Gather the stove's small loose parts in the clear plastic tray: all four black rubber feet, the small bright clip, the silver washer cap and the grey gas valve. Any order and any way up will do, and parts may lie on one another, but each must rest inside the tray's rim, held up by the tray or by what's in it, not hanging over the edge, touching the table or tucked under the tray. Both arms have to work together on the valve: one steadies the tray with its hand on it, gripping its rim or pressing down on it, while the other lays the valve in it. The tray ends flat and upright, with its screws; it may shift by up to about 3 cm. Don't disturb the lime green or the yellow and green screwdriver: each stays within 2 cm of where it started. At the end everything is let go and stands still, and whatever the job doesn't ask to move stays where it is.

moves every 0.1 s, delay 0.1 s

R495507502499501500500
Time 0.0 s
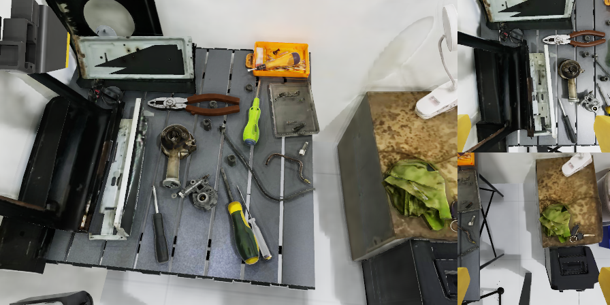C563 R579561302505589545599500490094 L443560315506589546599499490094

R489514504498503501500
R481523508497505501489
R478526509497507501489
R483520506498508501494
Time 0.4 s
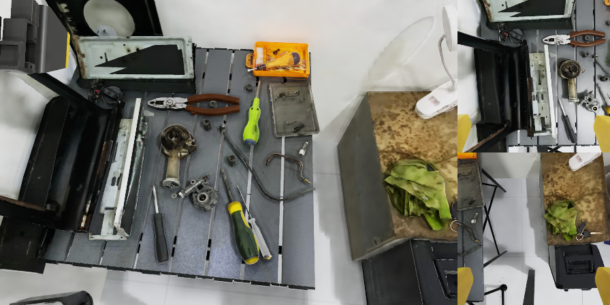C563 R575566304504591542599501490090 L443560315506589546599499490094

R484520505498509500490
R482522508498510500490
R480525508497510501495
R480527509496511501491
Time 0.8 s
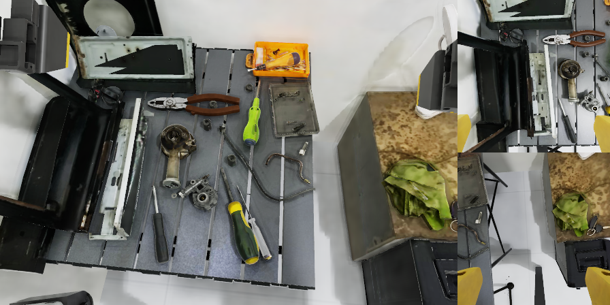C563 R567576307505593537599501485075 L443560315506589546599499490094

R479531511495511501491
R479530510495510501495
R479531510496511500466
R479531511496511500466
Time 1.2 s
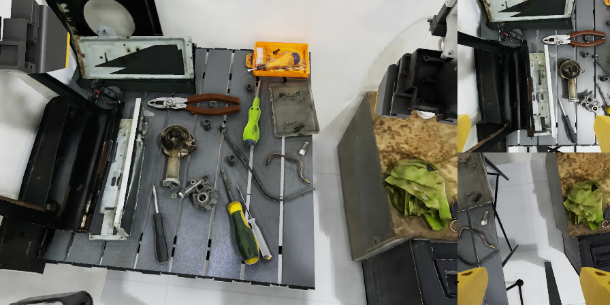C563 R559586310506595531598502478058 L443560315506589546599499490094

R479530510496510500484
R479531510496510501500
R478531510496510501500
R479530510496510501500
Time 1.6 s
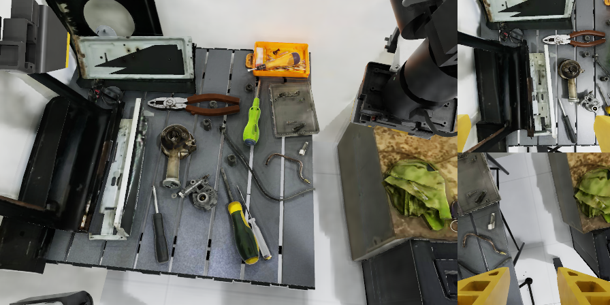C563 R551596313507596526596501471034 L443560315506589546599499490094

R478532509495510500500
R478532510495510500500
R479531509496510500500
R479531510497509500500
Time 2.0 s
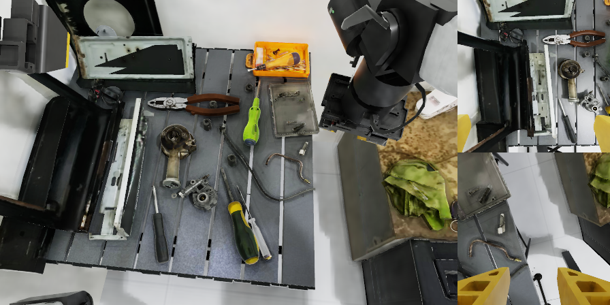C563 R543607316507598518593500463034 L443560315506589546599499490094

R481528510498508500500
R483526508498507500500
R486521507499505500500
R488517507500504500500
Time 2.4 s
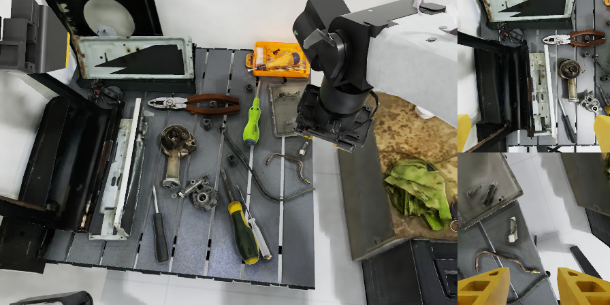C563 R537617318508599514590499457034 L443560315506589546599499490094

R490515505
R492513504
R493511503
R494511502
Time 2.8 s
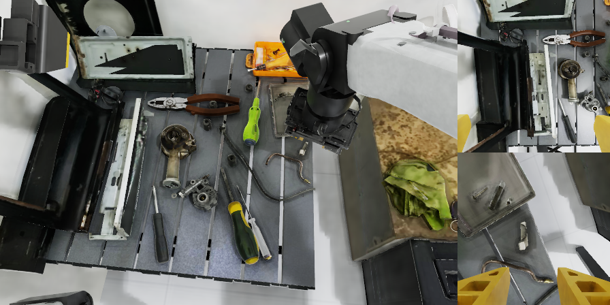C563 R535621320507599514589500455034 L443560315506589546599499490094

R494512502
R495512501
R495512501
R496509500
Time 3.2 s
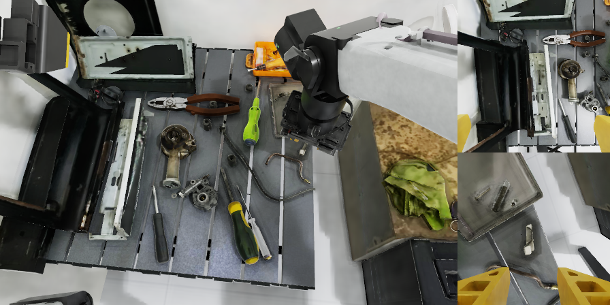C563 R533623320507599514589500455034 L443560315506589546599499490094

R497506500
R498504500
R498504501
R498504501
R498504501
